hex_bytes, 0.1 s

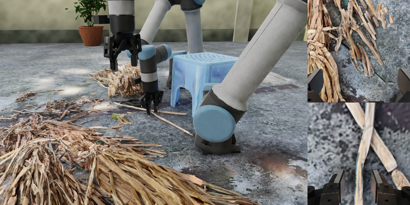R -6 428 1042, 8 99 7, 78 -11 62, 32. L -93 156 745, 1 100 0, 59 -1 81, 85. Camera 455, 0 35 94, 100 0 0

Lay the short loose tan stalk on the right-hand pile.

8008008008077FC801FFF800800800800800800004
